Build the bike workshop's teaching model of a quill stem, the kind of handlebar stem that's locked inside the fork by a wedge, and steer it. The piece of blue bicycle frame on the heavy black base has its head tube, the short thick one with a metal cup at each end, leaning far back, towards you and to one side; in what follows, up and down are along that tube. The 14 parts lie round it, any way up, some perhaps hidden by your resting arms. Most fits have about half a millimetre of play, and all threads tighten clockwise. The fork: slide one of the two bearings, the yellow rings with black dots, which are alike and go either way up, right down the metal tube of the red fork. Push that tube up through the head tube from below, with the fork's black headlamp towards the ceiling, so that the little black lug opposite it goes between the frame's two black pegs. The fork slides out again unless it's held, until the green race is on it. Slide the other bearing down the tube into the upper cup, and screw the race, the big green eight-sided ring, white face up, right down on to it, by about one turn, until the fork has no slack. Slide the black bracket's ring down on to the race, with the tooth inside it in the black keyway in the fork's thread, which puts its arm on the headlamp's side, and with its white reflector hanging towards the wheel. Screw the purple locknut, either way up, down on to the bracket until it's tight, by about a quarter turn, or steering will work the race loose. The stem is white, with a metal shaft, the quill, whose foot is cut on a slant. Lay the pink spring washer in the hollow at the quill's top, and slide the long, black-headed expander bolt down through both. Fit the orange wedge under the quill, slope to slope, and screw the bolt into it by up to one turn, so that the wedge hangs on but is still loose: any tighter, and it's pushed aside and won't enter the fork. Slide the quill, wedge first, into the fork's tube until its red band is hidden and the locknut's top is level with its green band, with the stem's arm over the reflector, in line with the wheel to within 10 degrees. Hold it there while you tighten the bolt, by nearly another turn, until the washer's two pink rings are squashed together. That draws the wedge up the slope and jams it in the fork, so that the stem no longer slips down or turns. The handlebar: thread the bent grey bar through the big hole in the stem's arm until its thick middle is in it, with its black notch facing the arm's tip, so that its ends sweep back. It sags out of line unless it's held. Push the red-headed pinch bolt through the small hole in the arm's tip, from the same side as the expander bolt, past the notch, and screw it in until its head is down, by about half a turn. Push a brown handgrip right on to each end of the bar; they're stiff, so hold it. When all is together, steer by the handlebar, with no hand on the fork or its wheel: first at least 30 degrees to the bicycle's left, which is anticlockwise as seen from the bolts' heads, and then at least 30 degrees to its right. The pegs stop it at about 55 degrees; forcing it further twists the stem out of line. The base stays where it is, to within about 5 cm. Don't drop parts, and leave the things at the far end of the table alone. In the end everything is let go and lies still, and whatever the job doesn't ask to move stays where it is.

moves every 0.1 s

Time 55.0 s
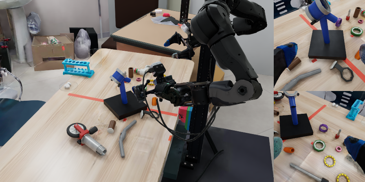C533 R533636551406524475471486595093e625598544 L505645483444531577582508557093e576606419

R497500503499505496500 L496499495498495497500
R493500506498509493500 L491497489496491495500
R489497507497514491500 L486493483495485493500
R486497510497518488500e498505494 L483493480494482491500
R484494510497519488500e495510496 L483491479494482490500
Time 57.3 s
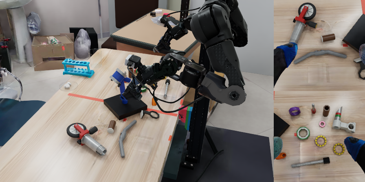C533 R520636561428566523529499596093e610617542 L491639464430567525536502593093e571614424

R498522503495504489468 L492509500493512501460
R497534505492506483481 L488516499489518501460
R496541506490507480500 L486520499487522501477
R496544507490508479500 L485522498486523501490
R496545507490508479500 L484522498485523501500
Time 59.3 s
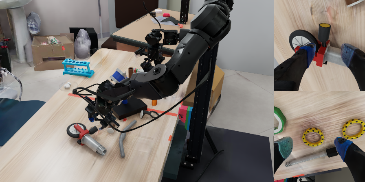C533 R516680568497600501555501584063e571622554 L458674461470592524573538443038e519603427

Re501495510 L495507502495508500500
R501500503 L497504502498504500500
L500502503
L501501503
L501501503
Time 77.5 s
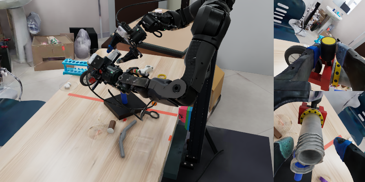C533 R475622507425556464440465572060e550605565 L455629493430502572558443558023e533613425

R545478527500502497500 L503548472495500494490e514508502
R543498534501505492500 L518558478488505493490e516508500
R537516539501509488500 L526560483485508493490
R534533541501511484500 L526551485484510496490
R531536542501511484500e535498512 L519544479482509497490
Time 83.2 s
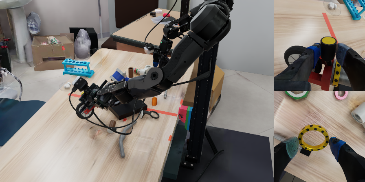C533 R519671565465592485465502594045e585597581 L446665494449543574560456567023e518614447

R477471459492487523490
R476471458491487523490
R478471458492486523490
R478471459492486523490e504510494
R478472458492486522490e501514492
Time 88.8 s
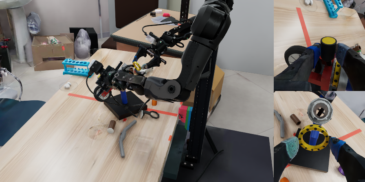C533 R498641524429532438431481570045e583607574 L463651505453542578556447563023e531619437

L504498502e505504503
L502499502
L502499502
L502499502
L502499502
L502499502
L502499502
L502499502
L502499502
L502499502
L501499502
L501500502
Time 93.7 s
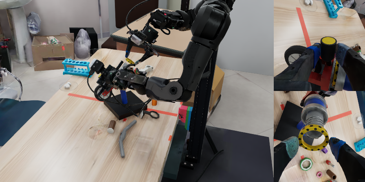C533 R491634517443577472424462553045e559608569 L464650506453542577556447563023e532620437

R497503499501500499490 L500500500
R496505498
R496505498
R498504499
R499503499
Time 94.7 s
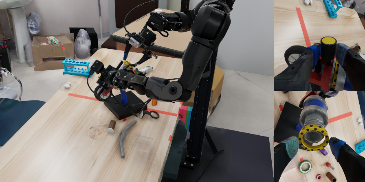C533 R489637517443577472424462552045e558609568 L464650506453542578556447563023e532620437

R501503503
R501503502498500501490
R501503502497499502490
R501503502497499502490
R501503502496499502490
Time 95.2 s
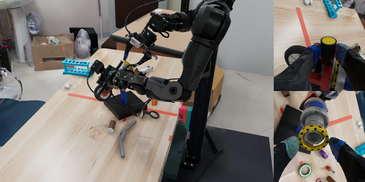C533 R489637516441574468424462552045e560609569 L464650506453542578556447563023e532620437

R500503502496498503490
R500503501496498503490
R500503501496499503490 L500500500
R500502501496499503490
R500503501496499502490 L500500500
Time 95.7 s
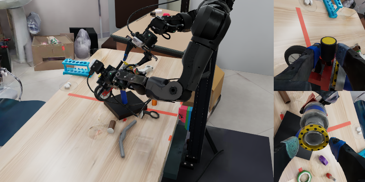C533 R489637516438567460424461553045e564609570 L464650506453542578556447563023e532620437

R499502500496499502490
R499502500496499502490
R499502500497499503490
R498503499
R496505498
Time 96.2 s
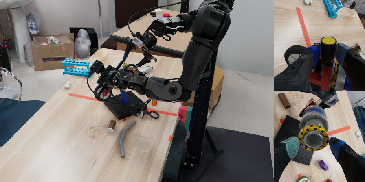C533 R488638516436563456425460553045e566610571 L464650506453542578556447563023e532620437

R496504499
R497504499
R496505498
R497504498
R497504498 L500499500
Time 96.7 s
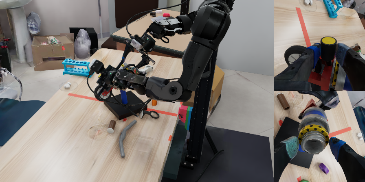C533 R486640515436563456425460553045e564611569 L464650506453542578556447563023e532620437

R496505498 L501499501
R497504498 L500500500
R497504498
R496505498
R497504498
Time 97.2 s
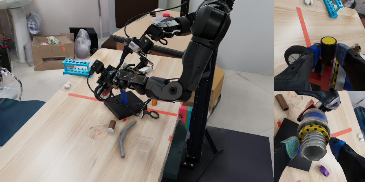C533 R484642514436563456425460553045e563611568 L464650506453542577556447563023e532620437

R496504498
R496505497
R497504498
R500500500 L499501500
R500500500500500500490
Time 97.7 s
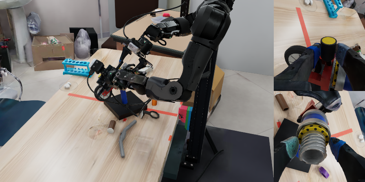C533 R483642513436563456424460552045e562612567 L464650506453542578556447563023e532620437

hold
hold
L500500500
R500501500500500500516
R500501500500500500516
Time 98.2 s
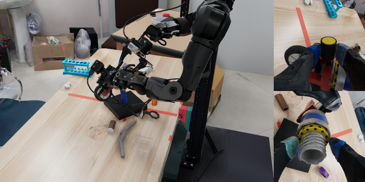C533 R483642513436563456425460552052e562611568 L464650506453542578556447563023e532620437

R512495509501502497513
R524489518501504493500
R532491530503509487509
R535497536505513482508
R532510536506514479505
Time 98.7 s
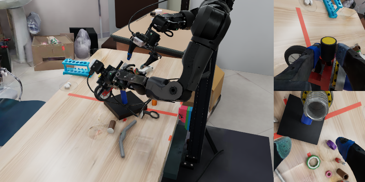C533 R496642526447579469425474561067e567608573 L464650506453542578556447563023e532620437

R526520535507515478500 L499501500
R519532535507516477500
R515539535507516477500
R509548532506515478500
R504555529506515478500 L500500500
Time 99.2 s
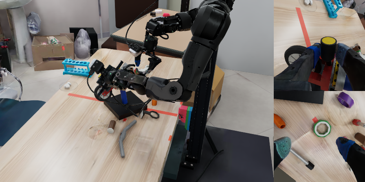C533 R503658541474596488435491576068e566608572 L464650506453542578556447563023e532620437

R501553525505513481500
R499546520504511484500
R498533515503508489500
R498523510503505493500
R499512506502503497500
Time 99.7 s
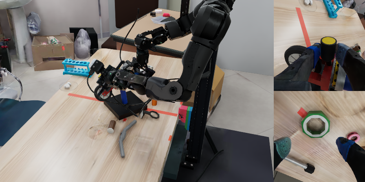C533 R502680550498600498448500585068e555612563 L464650506453542578556447563023e532620437

R500504502
hold
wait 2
R498508501499499500500
R498514501
R500515502500499499500 L499501500
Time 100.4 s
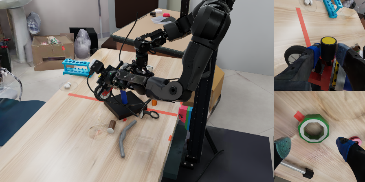C533 R502684551498600497447501585068e554612561 L464650506453542578556447563023e532620437

R500509501
R500507501
R499507500
R500508500 L500501500
R500508500
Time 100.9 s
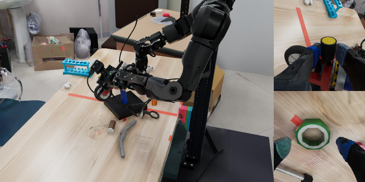C533 R502688551498600498447501585068e552613559 L464650506453542578556447563023e532620437

R500507500 L500500500
R500506500
R500505500
R500503500500500500460
R500501500500500500460
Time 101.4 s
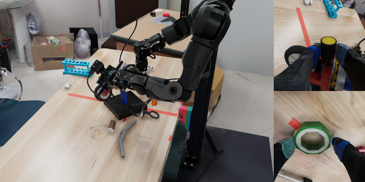C533 R502690551498600498447501585055e551613558 L464650506453542578556447563023e532620437

R500501500500499500460
R500500500500499500460
R500500500500500500460 L499501500
R500500500500500500460
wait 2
L500500500
hold
R503486497499498501490
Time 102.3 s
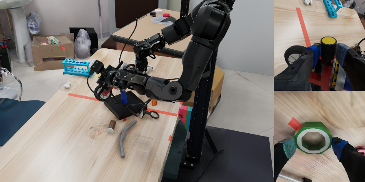C533 R502690551498600498447501585052e551613558 L464650506453542578556447563023e532620437

R506471494498495501490
R513466485496487503490
R520469476493480505490 L499501500
R530475471493475506490 L500501500
R534478473495474507490 L500500500
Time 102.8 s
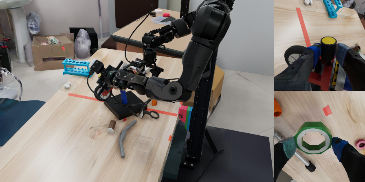C533 R511675542494599489424502565052e564610569 L464650506453542578556447563023e532620437

R535486477498474509490
R534491482500475512490
R523503495504480517490
R511513505507485520490
R503518513509487520490 L499501500
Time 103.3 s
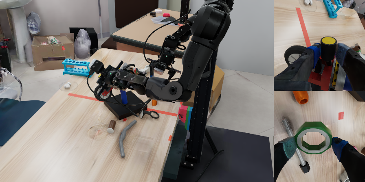C533 R522674538472595489409477535052e577606575 L464650506453542578556447563023e532620437

R499518515510487519490
R496514514510485518490
R497511512509484517490
R496506507509482516490e514501498 L500501500
R497502504509481515490e514502497 L500500500
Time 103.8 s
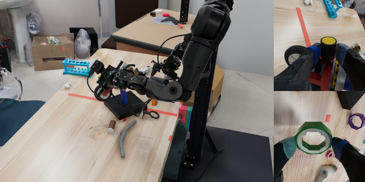C533 R520679542441580489419441498052e583605576 L464650506453542578556447563023e532620437

R494493498508481515490
R490485493508481516490
R483472485508482517490
R476461479508482517490e502498501 L499500500
R471451473508482517490e500499500 L499501500
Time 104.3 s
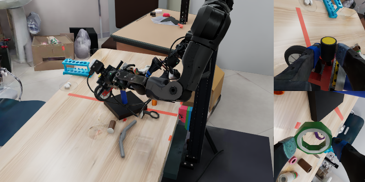C533 R513668535426564478446424464052e584604577 L464650506453542578556447563023e532620437

R471448473509484516490
R474450471511482514490
R475451473514481513490 L500501500
R480457477517482511490
R482460480519484511490e484499501
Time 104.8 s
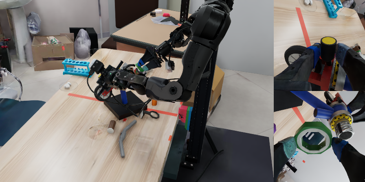C533 R503649524423555469475428435052e579603578 L464650506453542578556447563023e532620437

R484465486520486510490e482498501
R484467490520488510490
R485480493515492507490
R487492491507495504490
R491500494504498502490
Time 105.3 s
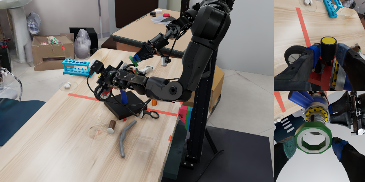C533 R496638519422554469497448415052e570602577 L464650506453542578556447563023e532620437

R492501498503499501490
R496500499
R498499501
hold
hold
R498500499501501501490
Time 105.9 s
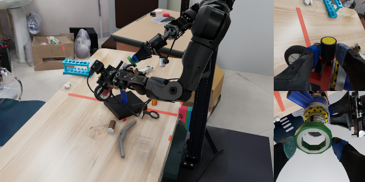C533 R495638518422554470498449414052e568603577 L464650506453542578556447563023e532620437

R496501498 L499501500
R496502496500501501490
R496502498
R496503498 L500501500
R495504498e492498499
